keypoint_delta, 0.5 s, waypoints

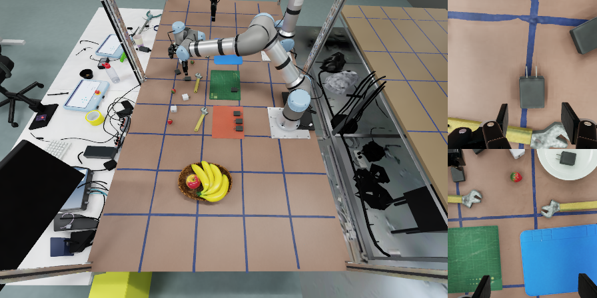R -45 679 1343, -4 100 3, 5 -3 100, 89. L -241 946 1150, 0 100 0, -7 0 100, 58. Camera 1019, 3 88 48, 100 -3 0

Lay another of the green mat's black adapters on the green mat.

L501559500499501495501501504
